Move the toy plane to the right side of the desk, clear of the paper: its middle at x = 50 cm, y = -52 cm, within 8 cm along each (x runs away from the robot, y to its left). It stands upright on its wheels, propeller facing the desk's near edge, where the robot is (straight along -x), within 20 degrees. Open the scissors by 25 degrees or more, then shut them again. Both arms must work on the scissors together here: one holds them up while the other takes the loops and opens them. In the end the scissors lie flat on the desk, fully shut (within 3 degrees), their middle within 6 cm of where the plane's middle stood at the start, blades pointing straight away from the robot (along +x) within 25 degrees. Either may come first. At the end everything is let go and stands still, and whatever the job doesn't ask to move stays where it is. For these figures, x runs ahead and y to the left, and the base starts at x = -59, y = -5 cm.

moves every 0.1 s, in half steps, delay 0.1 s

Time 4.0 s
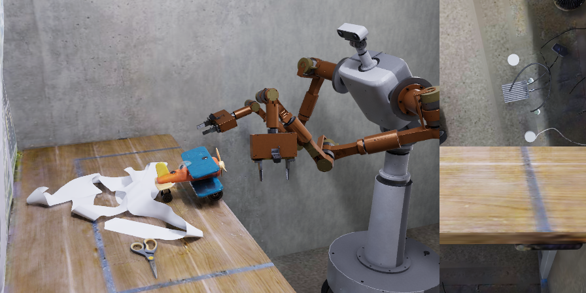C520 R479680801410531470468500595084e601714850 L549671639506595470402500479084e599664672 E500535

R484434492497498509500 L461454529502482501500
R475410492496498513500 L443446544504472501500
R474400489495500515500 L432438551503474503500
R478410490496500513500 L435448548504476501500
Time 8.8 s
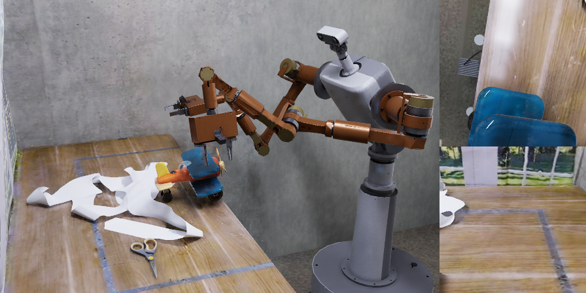C520 R444650772406515468468500595084e555709817 L501653630513597478413500450084e560630649 E500535

B517509500
B517509501
B517509501
B517509500
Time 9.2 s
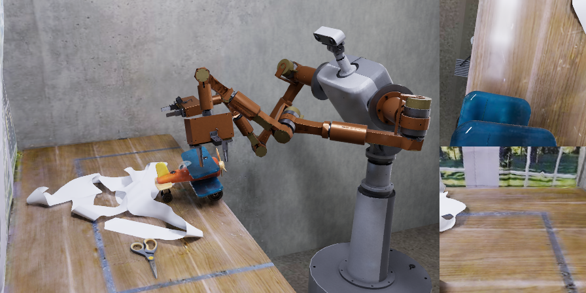C520 R441650769406515468468500595084e552709813 L497653626513597478413500450084e557630645 E500535

B517508500
B517508500
B517509500
B517509500
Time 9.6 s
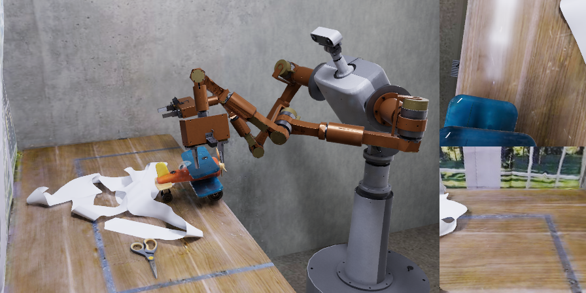C520 R437650765406515468468500595084e548709810 L494653623513597478413500450084e553630642 E500535

B517509500
B517509500
B517509500
B517509500
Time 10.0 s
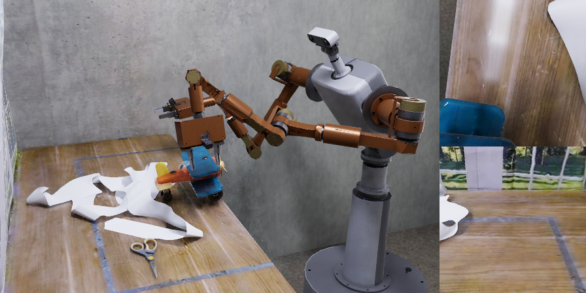C520 R434650762406515468468500595084e545709806 L490653619513597478413500450084e550630639 E500535

B517509500
B517509501
B517509500
B517509500
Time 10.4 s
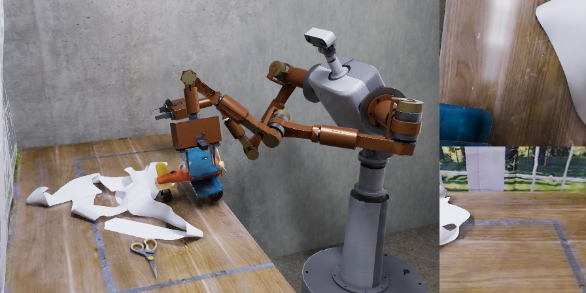C520 R430650758406515468468500595084e541709803 L487653616513597478413500450084e546630635 E500535

B517509500
B517509500
B517509500
B517509501
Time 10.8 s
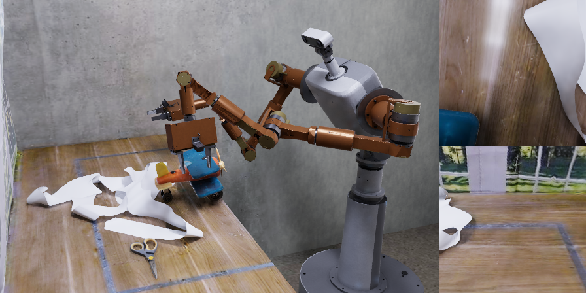C520 R427650755406515468468500595084e538709799 L483653612513597478413500450084e543630631 E500535

B516509501
B516509500
B516509500
B517509500
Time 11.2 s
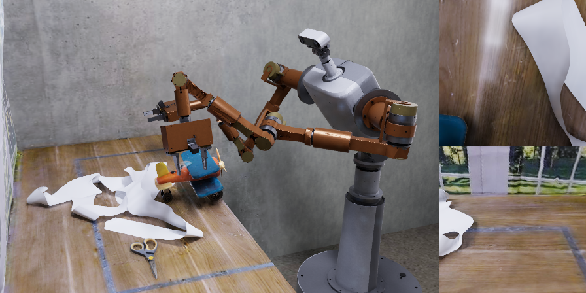C520 R424650751406515468468500595084e534709796 L480653609513597478413500450084e539630628 E500535

B517509500
B517509500
B517509500
B517509501
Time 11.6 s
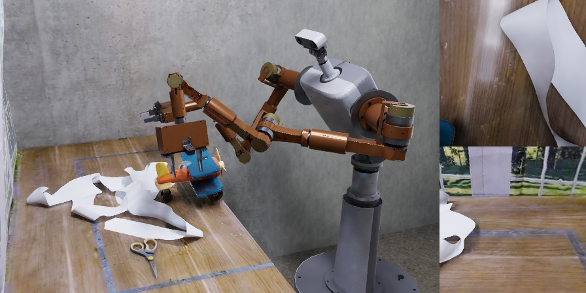C520 R420650748406515468468500595084e531709792 L477653605513597478413500450084e536630624 E500535

B517509501
B517509500
B517509500
B517509500
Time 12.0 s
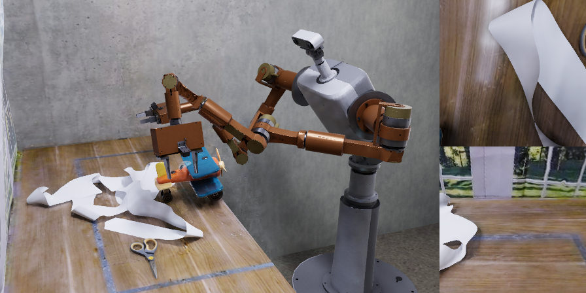C520 R417650744406515468468500595084e527709789 L473653602513597478413500450084e533630621 E500535

B517509500
B517509500
B517509500
B517509500
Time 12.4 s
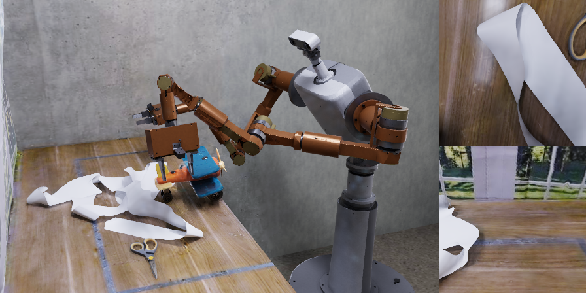C520 R413650741406515468468500595084e524709785 L470653598513597478413500450084e529630617 E500535

B517509500
B517509500
B517509500
B517509501
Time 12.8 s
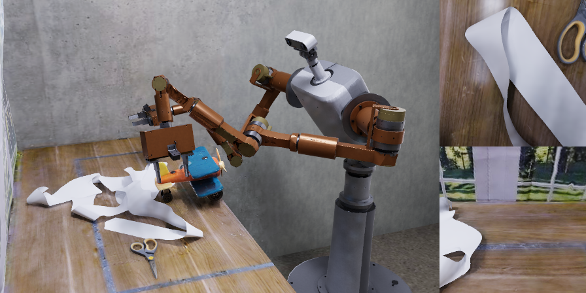C520 R410650738406515468468500595084e521709782 L466653595513597478413500450084e526630614 E500535

B517509500
B517509500
B517509500
B517509500
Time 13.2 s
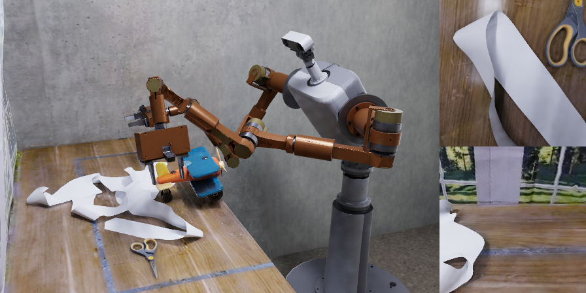C520 R406650734406515468468500595084e517709778 L463653591513597478413500450084e522630610 E500535

B517509500
B516509500
B516509501
B516508501
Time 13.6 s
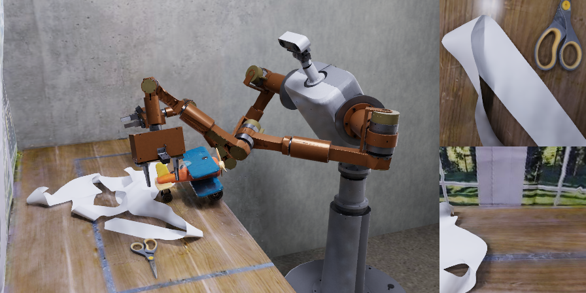C520 R403650730406515468468500595084e514709774 L459653588513597478413500450084e519630607 E500535

B517508500
B517509500
B517509500
B517509500
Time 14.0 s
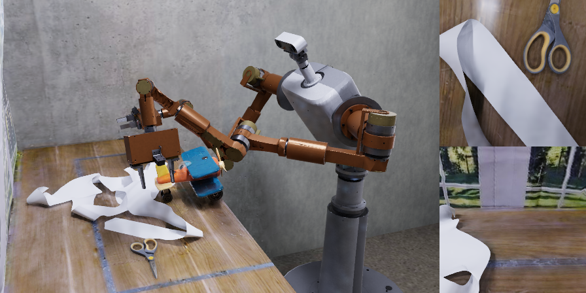C520 R400650727406515468468500595084e511709771 L456653585513597478413500450084e516630604 E500535

B517509500
B517509500
B517509501
B517509501
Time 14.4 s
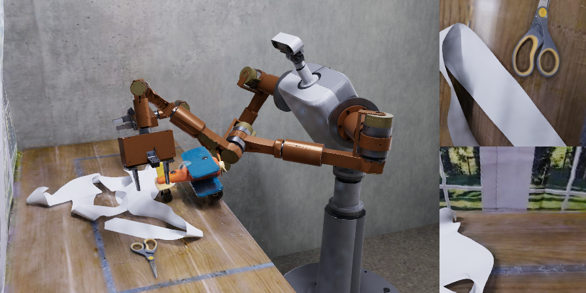C520 R396650723406515468468500595084e507709767 L452653580513597478413500450084e512630600 E500535

B517509500
B513507500
B508504500
hold
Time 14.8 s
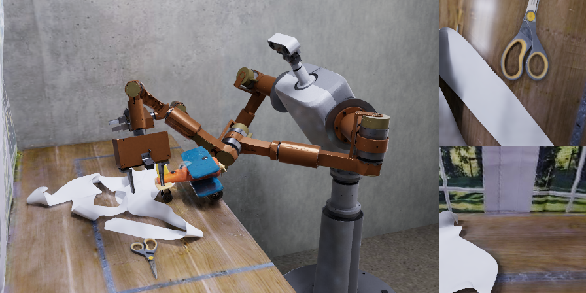C520 R393650720406515468468500595084e504709765 L450653578513597478413500450084e509630597 E500535

hold
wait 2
R499502504e503502503
R497506516498502499500e503500516
R492512531499504497500e498498537
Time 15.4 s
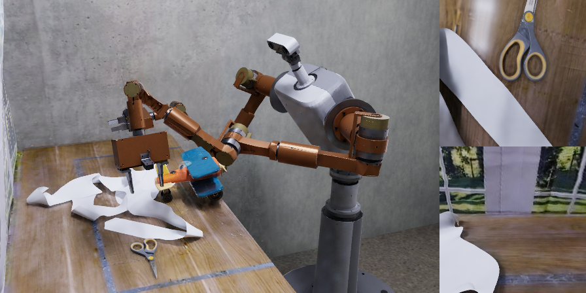C520 R393649720406514468468501595084e503709767 L449653577513597478413500450084e509630596 E500535

R487518551500504494500e493494559
R484520564501504492500e491490575
R482520578501506492500e492484592
R481518593501506492500e492476609
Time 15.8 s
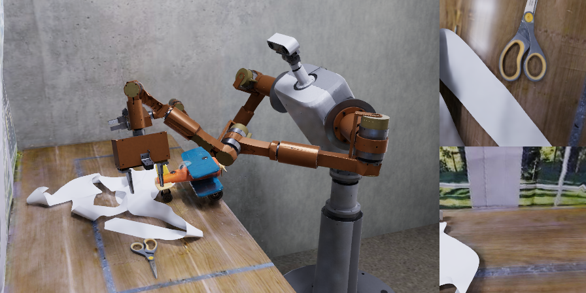C520 R389653733406519471471503596084e502706781 L449653577513597478414500450084e509630596 E500535

R482512604501506492500e494466623
R481504610501508490500e493452633
R485494613503508491500e491436638
R489480612503508491500e493420644
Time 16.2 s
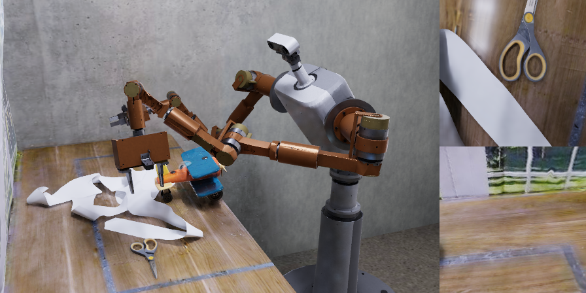C520 R386654755406525476476505597084e500696807 L449653577513597478414500450084e509630596 E500535

R490466609502508488500e491400643
R494450599502506488500e489380638
R496436585501506490500e491362630
R499424565501506490500e488344616
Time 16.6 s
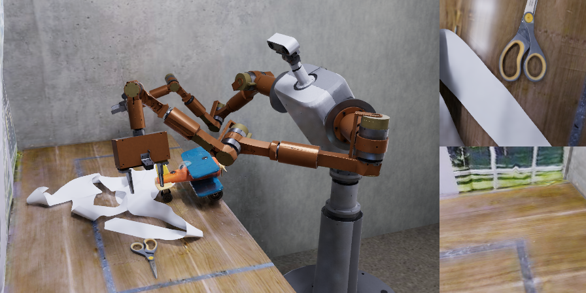C520 R384644776408533480482507598084e498672835 L449653577513597478414500450084e509630596 E500535

R501414540504502489500e482328597
R504406514504500489500e478314577
R506404487504500489500e471304554
R510408457505498487500e466300526
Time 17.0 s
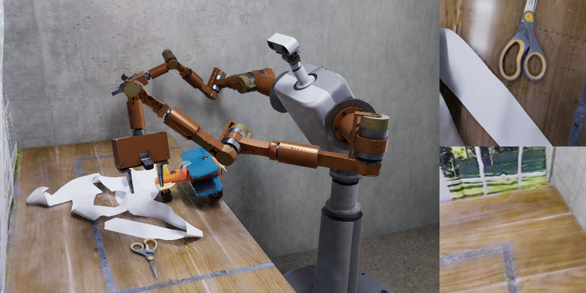C520 R385625780411541482484508598084e494635851 L449653577513597478413500450084e509630597 E500535

R514418427503496484500e459302497
R520428397504494482500e451300469
R528452372505492479500e446310442
R539458355505492479500e446322416
